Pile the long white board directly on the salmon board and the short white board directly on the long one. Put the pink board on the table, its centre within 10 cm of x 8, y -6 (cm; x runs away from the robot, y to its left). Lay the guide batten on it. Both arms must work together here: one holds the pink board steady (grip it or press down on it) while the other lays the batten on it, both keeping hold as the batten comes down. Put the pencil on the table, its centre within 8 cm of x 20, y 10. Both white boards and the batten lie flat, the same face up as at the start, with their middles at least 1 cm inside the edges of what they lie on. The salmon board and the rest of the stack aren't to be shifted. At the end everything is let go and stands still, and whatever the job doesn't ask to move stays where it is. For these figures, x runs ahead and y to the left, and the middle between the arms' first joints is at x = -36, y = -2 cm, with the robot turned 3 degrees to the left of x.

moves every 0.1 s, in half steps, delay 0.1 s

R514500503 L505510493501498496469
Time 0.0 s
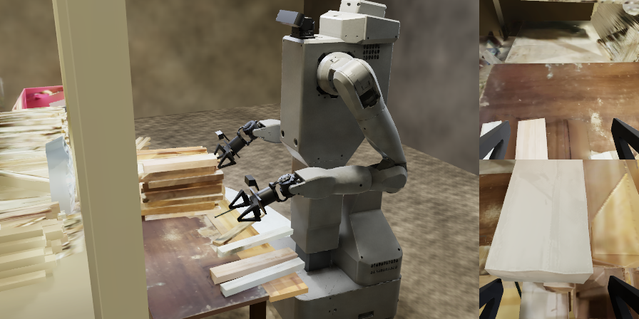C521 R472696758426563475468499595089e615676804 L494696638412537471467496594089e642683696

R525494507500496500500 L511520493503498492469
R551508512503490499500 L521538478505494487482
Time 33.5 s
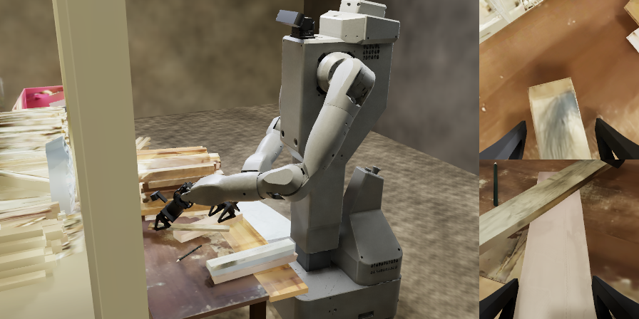C521 R472740713435552445436500577062e556679834 L418738695439576520531500595060e547670641

R499494502500498500519e509500499 L500454500
R491484507e509500499 L500432500
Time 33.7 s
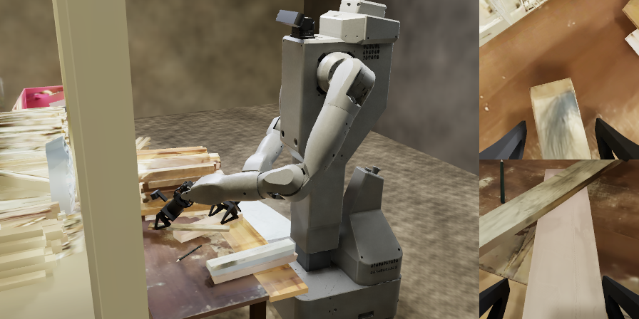C521 R474741712437553444434501575079e557679834 L418736695439576520531500595060e548670640

R492486505 L498448499
R495466502 L496434499e493480474
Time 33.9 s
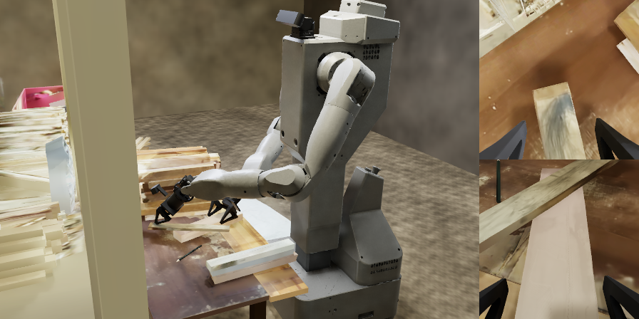C521 R473740713436554444434500575081e557679834 L418729696438576520531500595060e548670638

R494448504 L498414499e490476469
R497438503 L497424497
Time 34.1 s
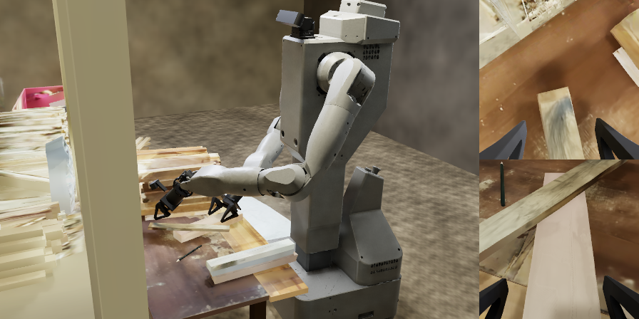C521 R474737712437554444434501575081e558679835 L419724695439577520530500595060e547668636

R490446511 L492450497
R490456509 L498478499
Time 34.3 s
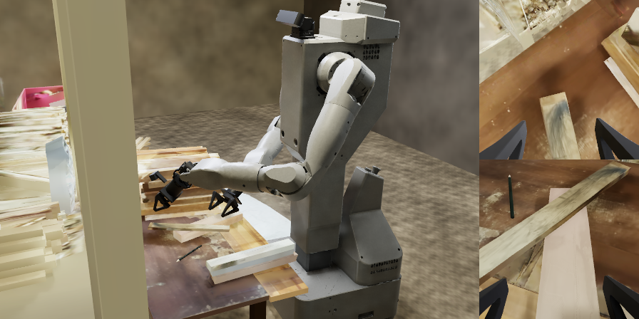C521 R474730711437553444434501575081e557678836 L417715696438576520531500595060e547666634

R493466508 L504490500e490482481
R493472508 L504496500e489478479
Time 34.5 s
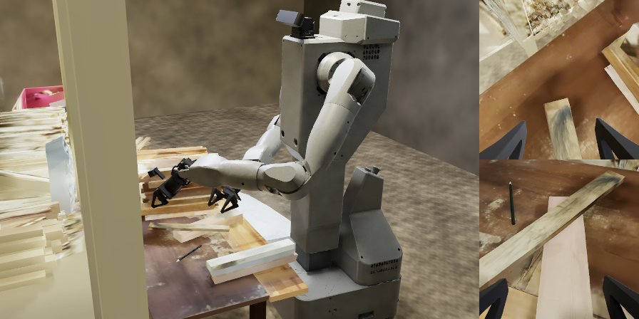C521 R474727711437553444434501575081e557678837 L417714695438576520530500595060e546665633

R493480508 L500492496
R493484508e508500501 L488480491
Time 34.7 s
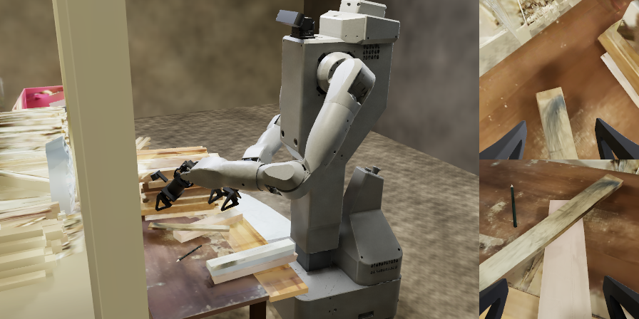C521 R474725711437553444434501575081e557677837 L420717697440578520531499595060e546664631

R493486508e508500501 L491486497
R495484507 L497496501e488482487
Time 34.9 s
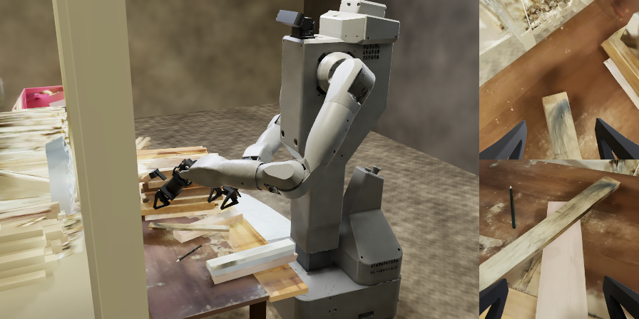C521 R473723712437554444434500575081e557677838 L418714695439577520530500595060e545663630

R495480502 Le485478484
R495482502 L497494497
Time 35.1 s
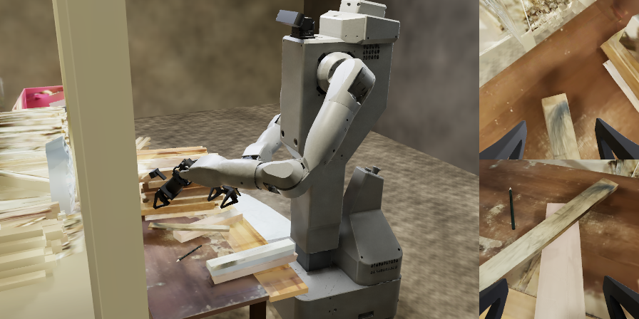C521 R473722712437554444434500575081e558677838 L418715696439577520531500595060e544662630

R493486506 L494490493
R491492507
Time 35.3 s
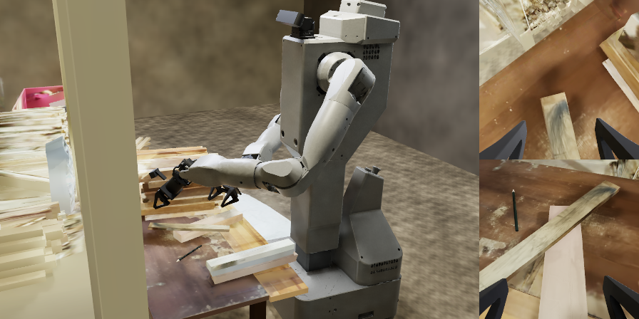C521 R474721712437553444434501575081e558677838 L418714695439576520530500595060e544661629

R493496506 L505504504e493488491
R493498506 L503506503e493488491
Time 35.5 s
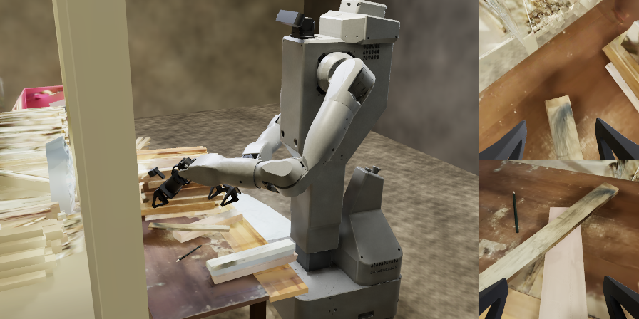C521 R474720712437553444434501575081e558677838 L417713695438576519530500595060e544661629

R493498508
R493498508 L497496497
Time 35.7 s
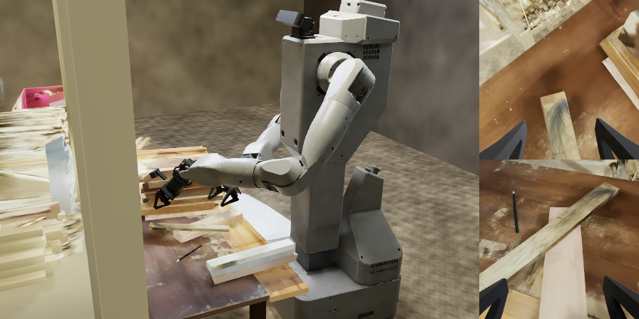C521 R474720712437553444434501575081e558677838 L418714696439577520531500595060e543660628

R494498504
R497498503
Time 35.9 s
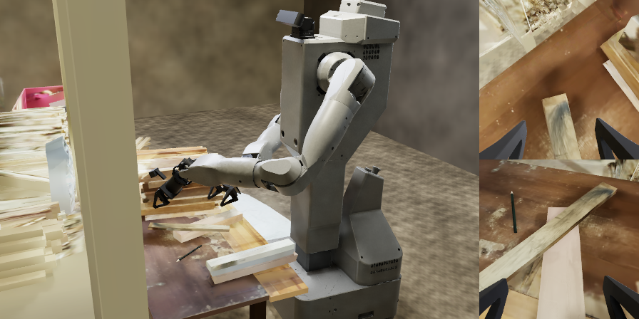C521 R473720712436553444434500575081e558677838 L418714695439576520531500595060e543660628

hold
hold
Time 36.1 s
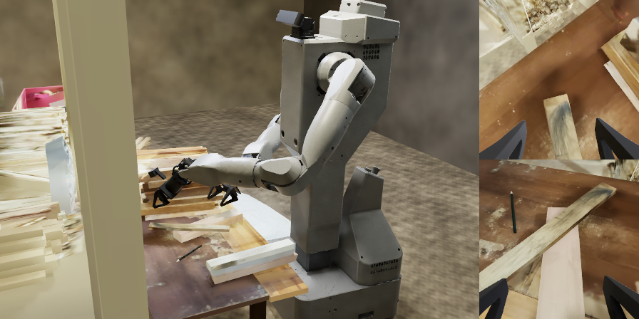C521 R473720712436553444434500575081e558677838 L417713695438576520530500595060e543660628

hold
hold
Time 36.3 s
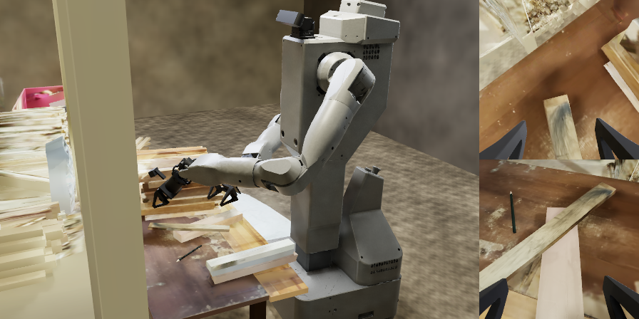C521 R473720712436553444434500576081e558677838 L417713695438576520530500595060e543660628

hold
hold
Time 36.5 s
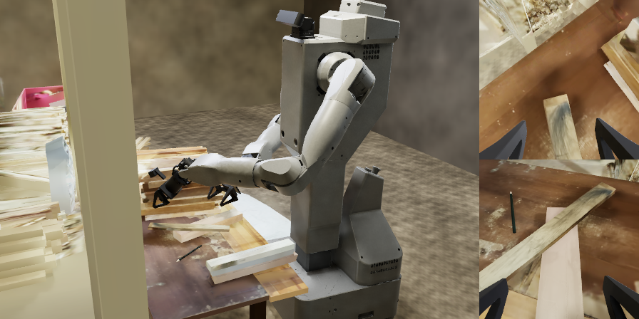C521 R473720713436553444434500576081e558677838 L418713695438576520530500595060e543660628

hold
hold
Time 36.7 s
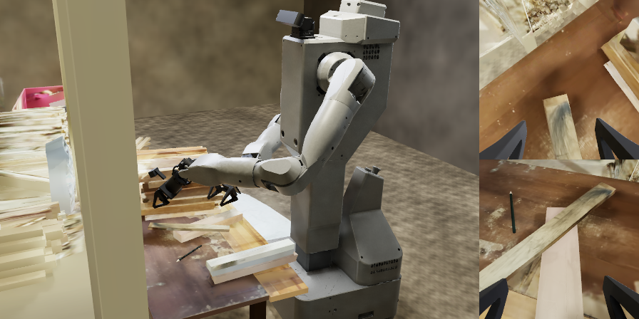C521 R473720713436553445434500576081e558677838 L418713695438576520530500595060e543660628

hold
hold
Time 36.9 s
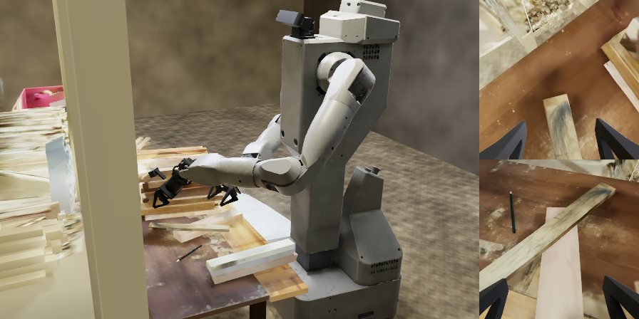C521 R473720713436553445434500576081e558677838 L418713695438576520530500595060e543660628

hold
hold
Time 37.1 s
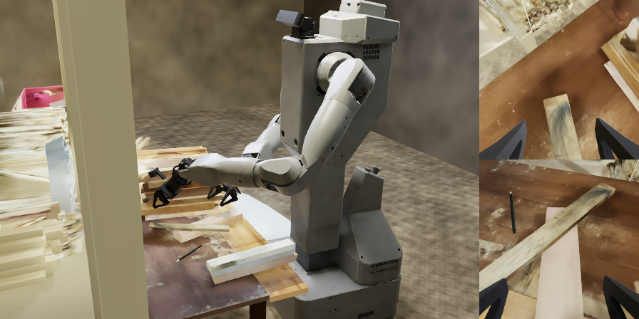C521 R473720713436553445434500576081e558677838 L418713695438576520530500595060e543660628

hold
hold
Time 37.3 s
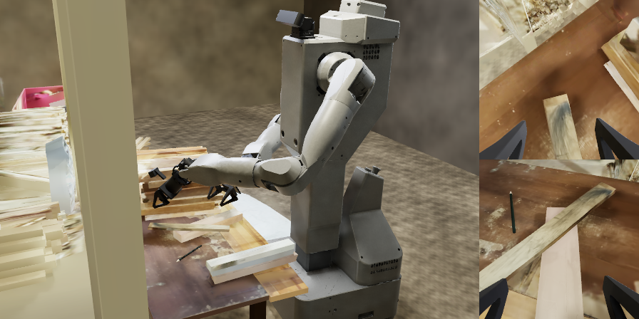C521 R473720713436553445434500576081e558677838 L418713695438576520530500595060e543660628

done
